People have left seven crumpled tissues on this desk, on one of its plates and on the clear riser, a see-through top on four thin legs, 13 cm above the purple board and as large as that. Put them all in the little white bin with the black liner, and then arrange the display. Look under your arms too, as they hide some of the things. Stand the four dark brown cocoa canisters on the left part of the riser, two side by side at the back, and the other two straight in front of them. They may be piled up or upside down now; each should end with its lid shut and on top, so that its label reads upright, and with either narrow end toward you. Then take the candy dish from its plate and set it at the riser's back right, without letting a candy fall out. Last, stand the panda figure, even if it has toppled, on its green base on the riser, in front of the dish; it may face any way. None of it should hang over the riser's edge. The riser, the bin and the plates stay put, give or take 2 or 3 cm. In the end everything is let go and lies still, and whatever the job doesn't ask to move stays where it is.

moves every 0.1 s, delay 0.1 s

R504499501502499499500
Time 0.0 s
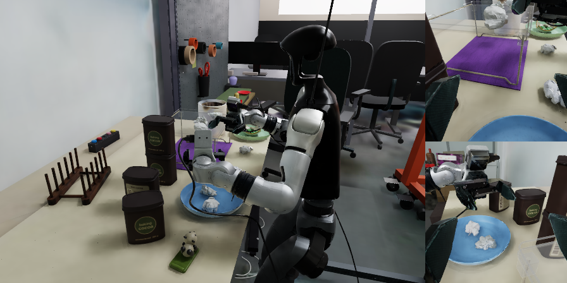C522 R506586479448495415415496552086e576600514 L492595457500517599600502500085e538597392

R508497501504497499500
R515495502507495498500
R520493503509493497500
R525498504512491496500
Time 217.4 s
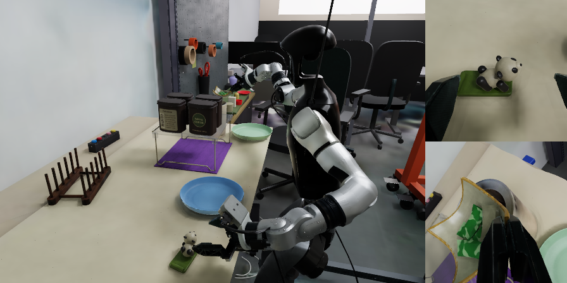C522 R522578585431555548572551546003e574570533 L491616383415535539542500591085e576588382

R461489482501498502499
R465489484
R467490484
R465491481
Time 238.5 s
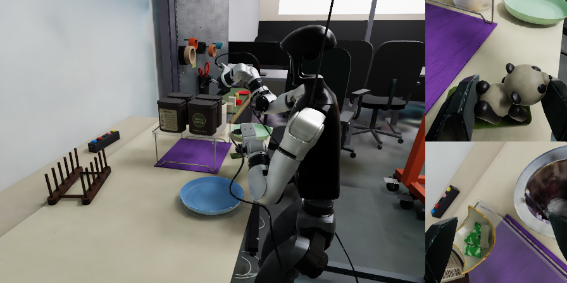C522 R497574565433556549574551543085e555577524 L529613503493539592599492511050e535605415

L512505523502502507500
L511502521502502506500
L509499516502502505500
L508499512503502504500
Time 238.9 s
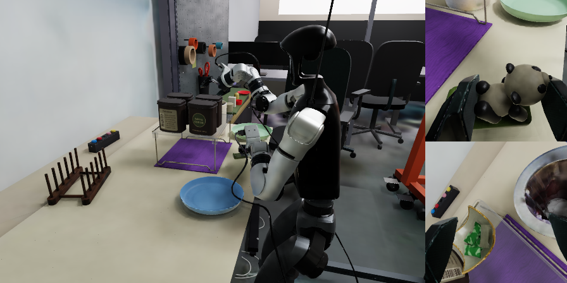C522 R497574565433556549574551543085e555577524 L532617510491539591599497512050e536607420

L507500510503503504500
L507500509503503504500
L508500508502503503500
L508499508503503502500
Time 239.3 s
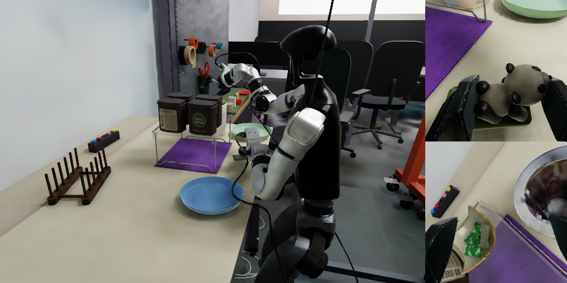C522 R497574565433556549574551543085e555577524 L531620511489539592599499512050e537607421

L508500506503503502500
L507501506503502502500
L507498505502503502500
L506495505502503502500
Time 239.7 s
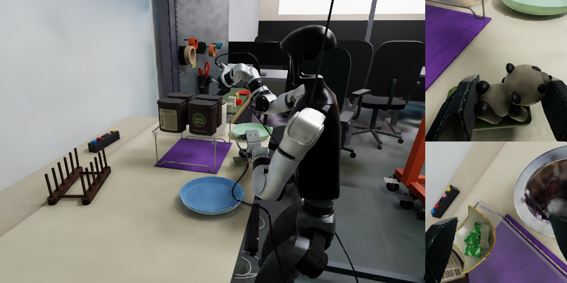C522 R497574565433556549574551543085e555577524 L532622512489538592599499512050e537607421

L507492505502503502500
L506492505502503502500
L506492505502503502500
L507492506503503502500
L506492506503503502500
L506492506503503502500
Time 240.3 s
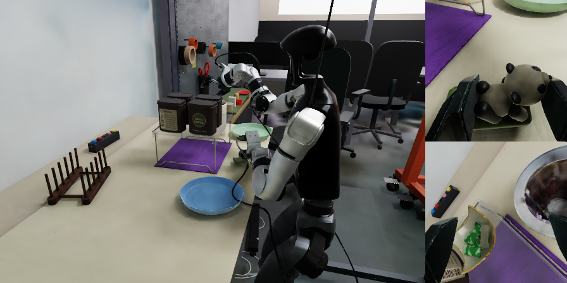C522 R497574565433556549574551543085e555577524 L532623512489538592599499512050e537607421

L507492505502503502500
L507492505502503502500
L507492505502503502500
L507491505503503502500
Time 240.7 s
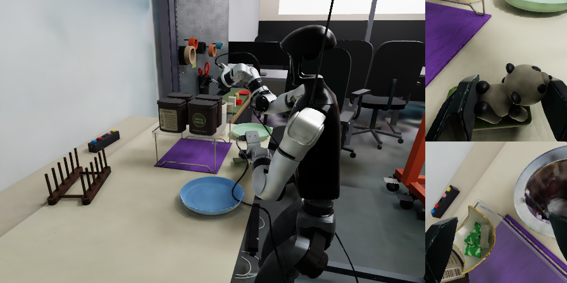C522 R497574565433556549574551543085e555577524 L532623511489539592599499512050e537607421

L507491506503503502500
L507491506503503502500
L507491505503503502500
L507491505502503502500
L507492505502503502500
L507492505502503502500
L507491506503503502500
L507491506503503502500
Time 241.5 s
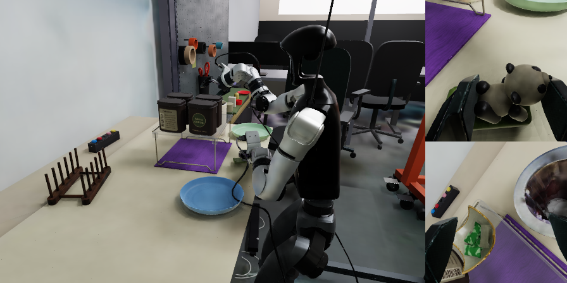C522 R497574565433556549574551543085e555577524 L532623511489539592599499512050e537607421

L507491506503503502500
L507491506503503502500
L507491506503503502500
L505493504502502502500
L503495502
L502496502
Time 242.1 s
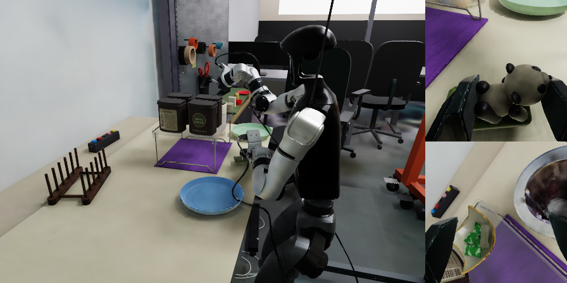C522 R497574565433556549574551543085e555577524 L533622512490537592599500510050e537607422

L502496502
L502496502
L502496502
L502500502
L502504501
L502506501
L502507500
L502506499
L502506499
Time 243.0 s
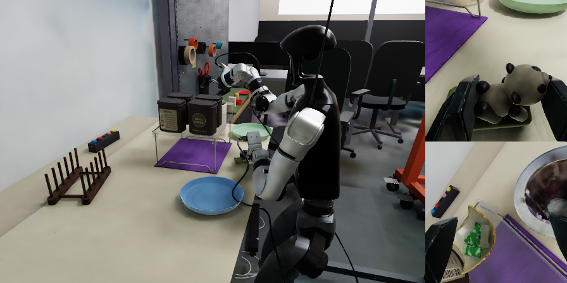C522 R497574565433556549574551543085e555577524 L533624512490537592599500511050e538607421

L502504500
L501502500
L501501500500501500522
L502501500500501500522
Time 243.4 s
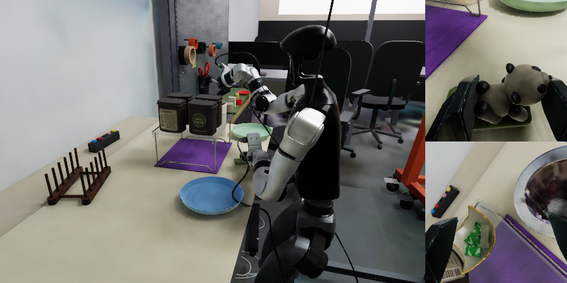C522 R497574565433556549574551543085e555577524 L533624512490536593599500510057e538607421

L501501500499501501513
hold
hold
hold
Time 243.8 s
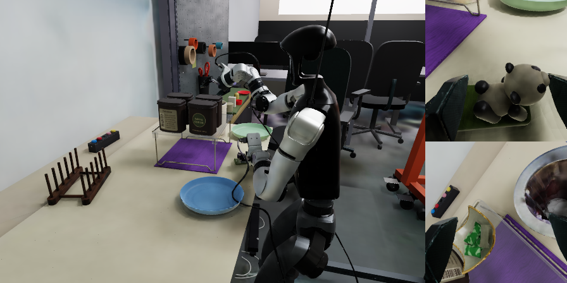C522 R497574565433556549574551543085e555577524 L533625512491536593599500510070e538607421

hold
R502501502502499500500 L502498494
R504501503505498501500 L502495487
R509501506509495502500 L504490478
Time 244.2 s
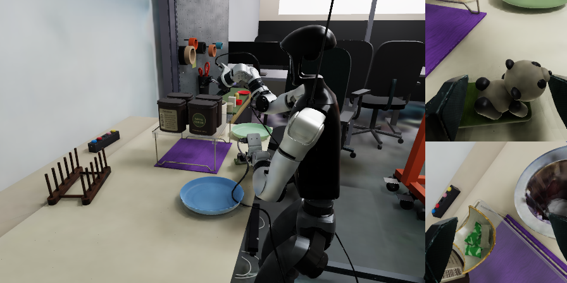C522 R498575565432554549573551545085e556578524 L533624510491537592600502509070e537607418

R512500508513494503500 L506488473
R515499509515492504500 L503484469501500498500
R516498509517491505500 L498480467502500497500
R513497507513493504500 L496482475502500497500
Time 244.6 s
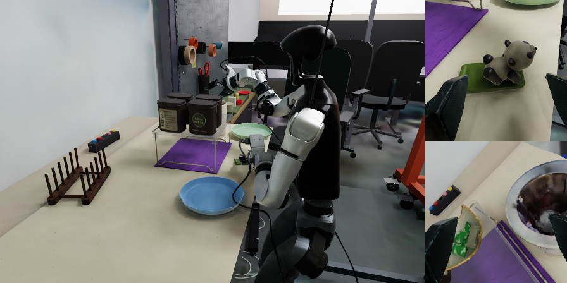C522 R501576567426545550568546558085e562581526 L533621500491538592600502509070e537606410

R513498504512493504500 L490481480502500496516
R514500502512492504500 L482480480501499496516
R517501503513493503500 L477481477501498496509
R517500498513492504500 L475480478502499495500e498486479
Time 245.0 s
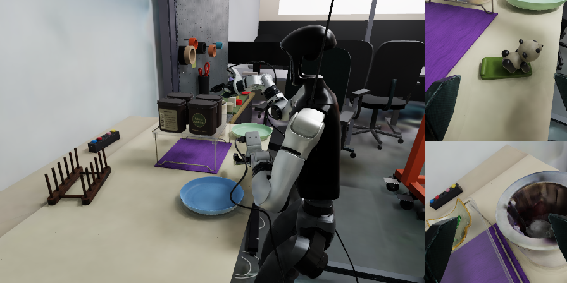C522 R507578568419534547558537572085e574586527 L527615491491538592599499510085e535600401

R518502494513491504500 L472480479502499495500
R520503493513491503500 L468478479502498496500
R513497497509495503500 L478485487502498497500
R514498494509494503500 L478485485504498499500
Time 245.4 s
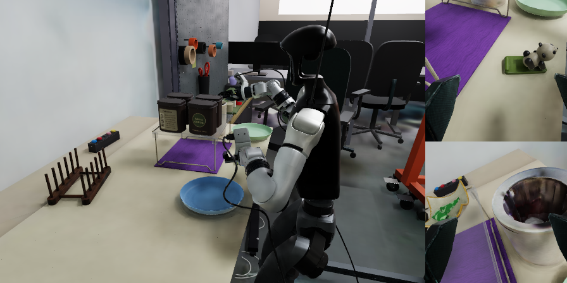C522 R511581565414528542549530582085e584589526 L519610484492538592599495511085e534595394

R518505489509492502500 L475484481505498500500
R524511485511491501500 L467483474504496500500
R516502491508495502500 L476486483504497500500
R516502488509494502500 L477487481505497501500
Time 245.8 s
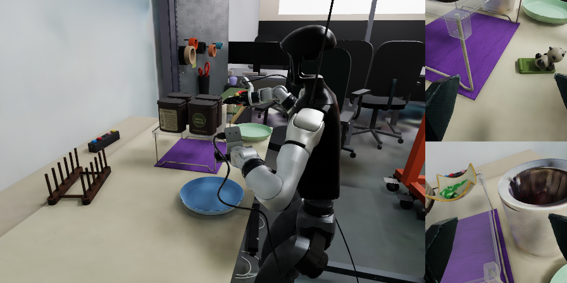C522 R516585560409524534540523589085e593591522 L512606478491535593599494512085e534591389

R520508482509492501500 L474486477506497501500
R525515478510490500500 L468484470506495503500
R523512476511490500500 L470483472506495504500
R522513475510490500500 L474484474506495504500
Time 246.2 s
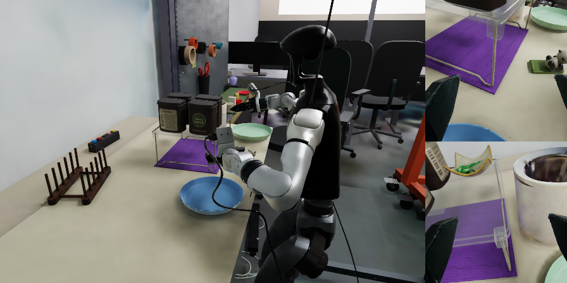C522 R523590550405521523527514595085e604593516 L504602469488529595599494515085e537586384

R521514474510490499500 L476484475506496504500
R516510482508493499500 L481488481505497503500
R515511481507493498500 L483489483504497503500
R517515477505492497500 L485490483503496503500
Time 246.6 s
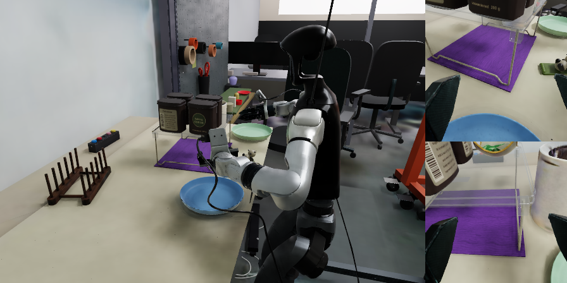C522 R528594542403519515516507598085e611594509 L499599463485524596599496516085e540584382

R520521472505491496500 L485490481503496504500
R514514480505494497500 L487491485502497503500
R513514480504494497500 L488492488502497503500
R514518476503493495500 L490494489502497502500
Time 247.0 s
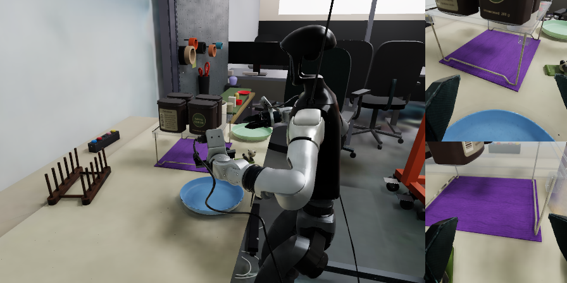C522 R533600532402521505505502600085e617593502 L496597459483520596598498518085e541583380

R518523470503492494500 L490494489502497502500
R513516478503494495500 L491495491501497502500
R512516478503495496500 L492496494
R513517478502495495500 L494497495
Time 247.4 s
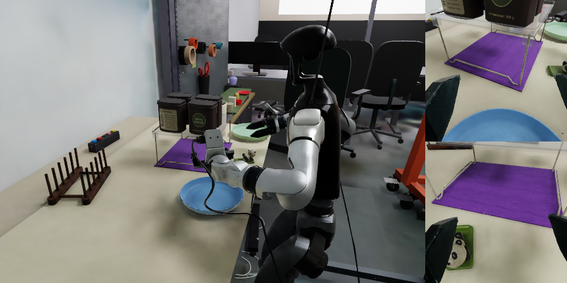C522 R536606523403525496496500600085e620591497 L495596457482519596598499519085e542583380

R514519477501495494500 L494497495
R511513484501496496500 L494497495
R510512487501497496500 L494497495
R510511489501497496500 L494497496
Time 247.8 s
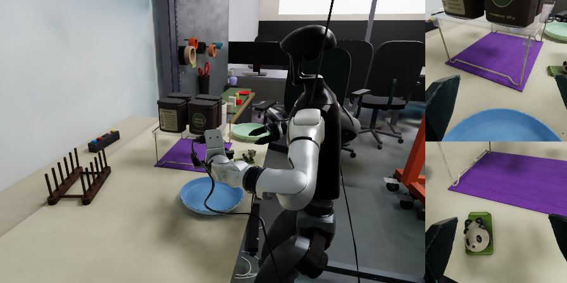C522 R538610516405528491490499599085e622590494 L495596457482519596598499519085e542583380

R510512490501498496500 L494497496
R509510492501499496500 L495497495
R509510493501499496500 L495497495
R509508496500500496500 L495497496
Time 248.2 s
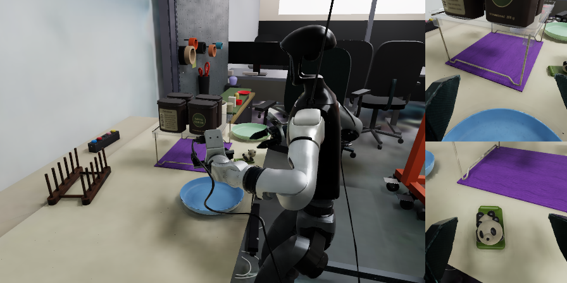C522 R539613512406530487486499599085e623590492 L495596457481519596598499519085e542583380

R508507496 L494497496
R508508496500500497500 L495497496
R508508495501499497500 L495497496
R509508496501500496500 L494497496
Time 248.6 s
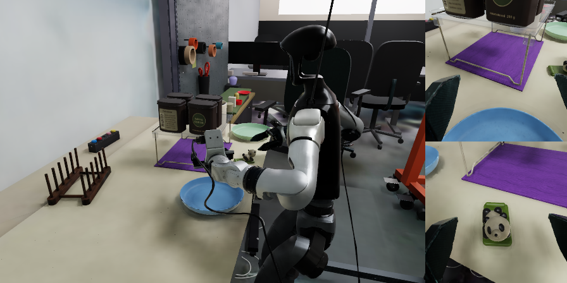C522 R540614510406531485484499599085e623589491 L495596457481519596598499519085e542583380

R508507499500501496500 L495497496
R507505500500501497500 L495497496
R506503501 L495497496
R506503501 L495497496
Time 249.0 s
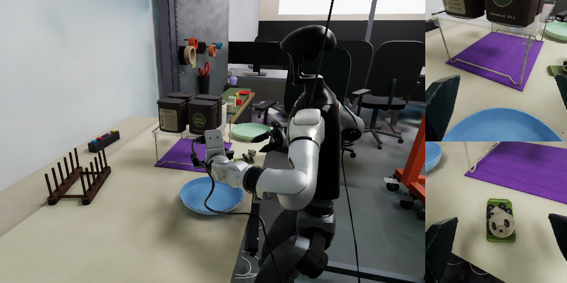C522 R540614509406532485484498599085e623589491 L495596457481519596598499519085e542583380

R506503501e501499494 L495497496
R506503501e501499494 L495497497
R506504503 L496498498
R506504503500501497500 L498500499
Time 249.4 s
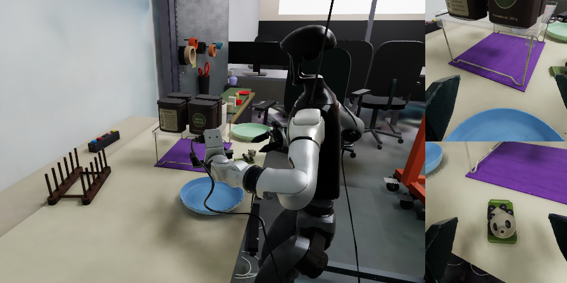C522 R540614509406532485483499599085e623590490 L494595456480519596598500520085e542583380

R506504503500502497500
R507504502500502497500
R506503502
R506503502
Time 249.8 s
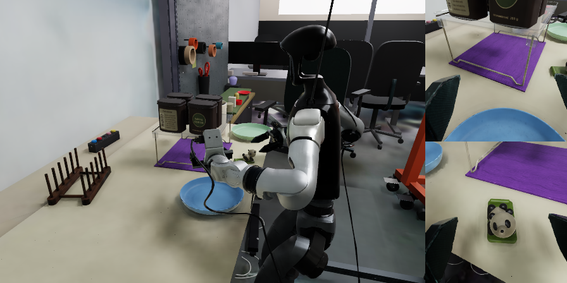C522 R540614509406532485483499599085e623590490 L494595456480519596598499520085e542583380

R506503502
R506504502
R506504502
R506504502
R506504502
R506504502
R505502502
R503501502
R502500501
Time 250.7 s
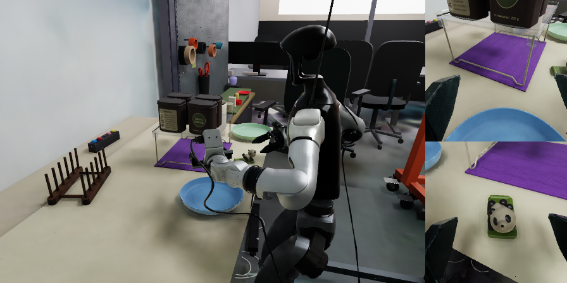C522 R542615509407533486484499599085e623589490 L493595456480519596598500521085e542583380

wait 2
R498506501500499500500
R494511501500498500500
R488516499
R487517496
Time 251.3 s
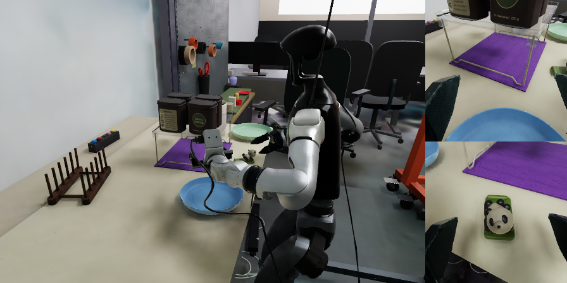C522 R540617509407533485484499599085e622591490 L493595456480519596598500521085e542583380

R487516496
R492512497
R493510497
R493508497
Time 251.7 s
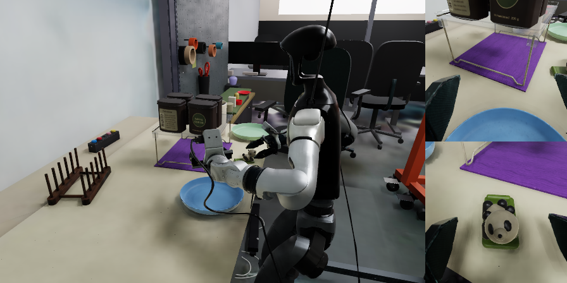C522 R535621508407533484483499599085e618595492 L493595456480519596598500521085e542583380

R493507498
R494507498
R494507498
R494507497
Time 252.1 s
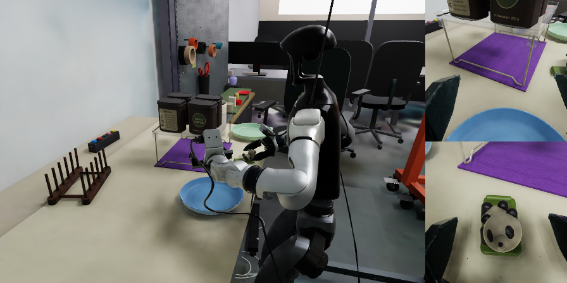C522 R533623508407533484483499599085e616596492 L493595456480519596598500521085e542583380

R494506497
R497504498500499499494
R499503499500499499494
R500502499500499500488
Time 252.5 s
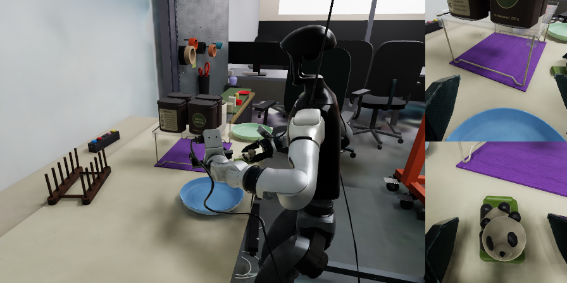C522 R531624508407534484483499598080e615598493 L493595456480519596598500521085e542583380

R499501499500500500488
R499500499500499500488
R499500498500499500488
R499500498500499500488
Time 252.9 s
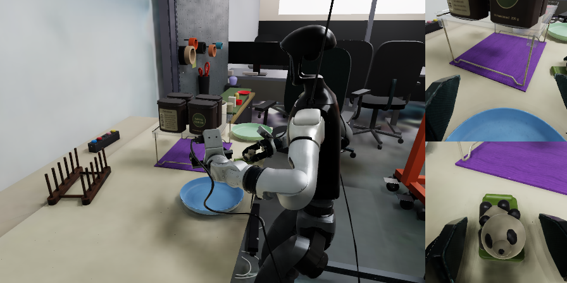C522 R531625508407534484483499599064e615598493 L493595456480519596598500521085e542583380

R499500499500500500488
R499500499499500500488
R499500499499499500488
R500500498500499500488
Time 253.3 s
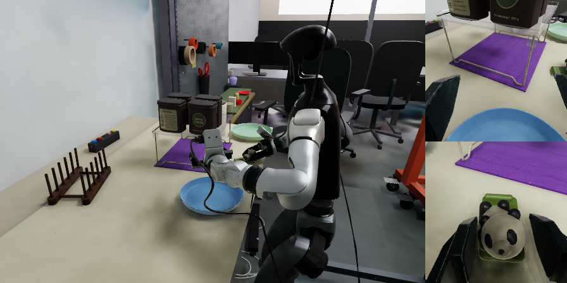C522 R531625508407534484483499599044e615598493 L493595456480519596598500521085e542583380

R500500499500500500488
R500500499500500500488
R499500499500499500488
R499500499500499500488
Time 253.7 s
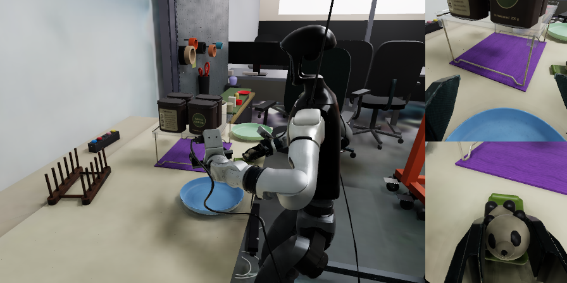C522 R531625508407534484483499598031e615598493 L493595456480519596598500521085e542583380

R500500498500499500488
R500500499500500500494
R500500499500500500494
R500500499499499500494
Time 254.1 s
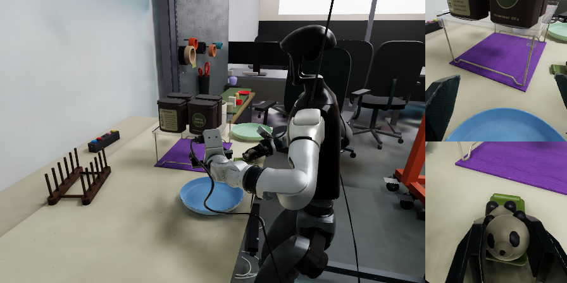C522 R531625508407534484483499598031e615598493 L493595456480519596598500521085e542583380

R500500498499499500504
R500500499
hold
R499493499
R499486499
R500476500
R500469502
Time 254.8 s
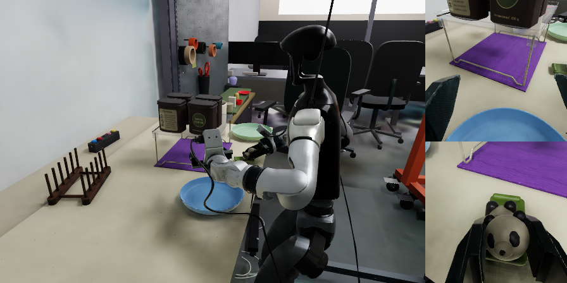C522 R532621508408535484482499598031e616596494 L493595456480519596598500521085e542583380

R502460511499499503500
R504453518499498505500
R507449527498496507500
R508447532498496507500
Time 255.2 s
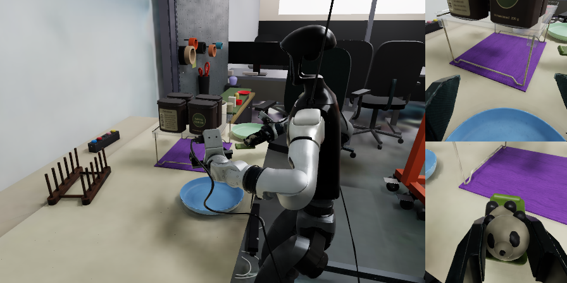C522 R533607513407531481480499598031e617593500 L493595456480519596598500521085e542583380

R505447538498497508500
R503448541497499508500
R495454541497502507500
R488460539497505506500
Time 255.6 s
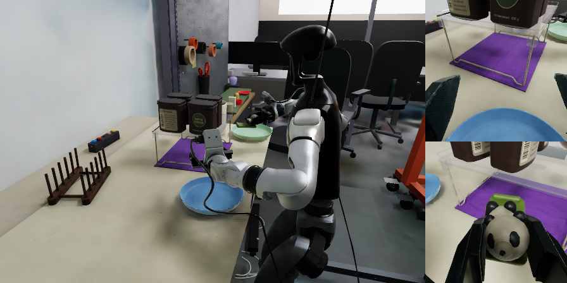C522 R533590526405523477476498597031e614589510 L493595456480519596598500521085e542583380

R479470534498507504500
R474479531498510503500
R478487523499509501500
R474492519498510498500
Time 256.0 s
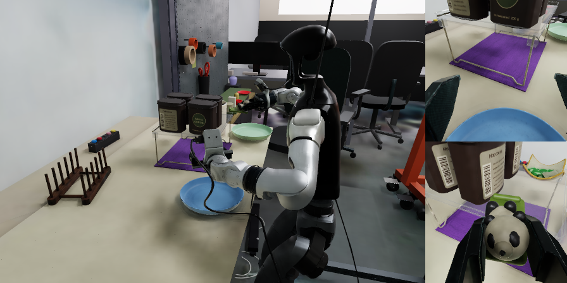C522 R525581536403519485485499599031e606587519 L493595456480519596598500521085e542583380

R469492517499511496500
R466492516499512495500
R466498513499513492500
R468500511499512491500
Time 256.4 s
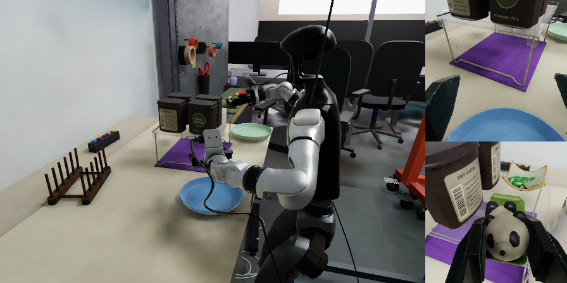C522 R513579541403524498498499600031e597585525 L493595456480519596598500521085e542583380

R477502507499509493500
R482505507499508493500
R483504506500507495500
R484502505500506496500
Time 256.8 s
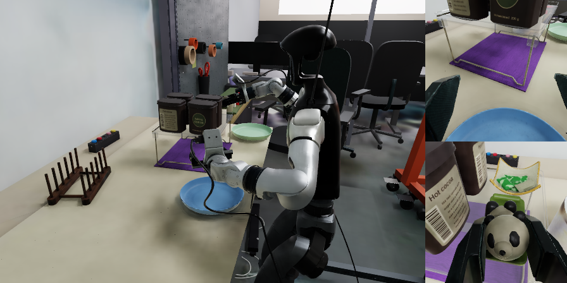C522 R505580542406532507507499600031e588584528 L493595456480519596598500521085e542583380

R490504505500505498500
R494505504500503499500
R496504504
R496500505501502501500
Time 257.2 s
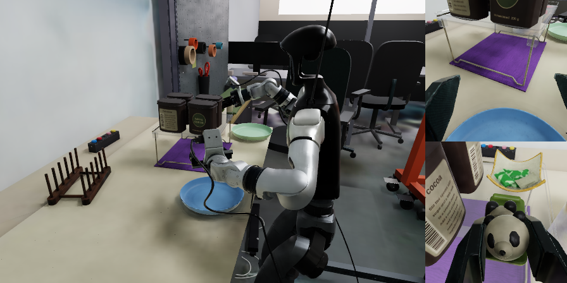C522 R503584542407536509510500600031e585584529 L493595456480519596598500521085e542583380

R497499505
R498500505
R498500505501502502500
R498497504
